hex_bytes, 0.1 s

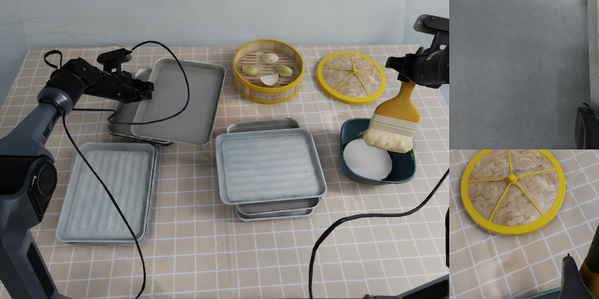R 411 485 476, 20 76 62, 95 0 -31, 29. L -207 615 525, 41 79 47, 91 -38 -16, 5. Camera 727, 0 86 50, 100 0 0

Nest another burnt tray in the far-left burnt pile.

800800800800800800FFF88C6EE8037EE7FB812FFF
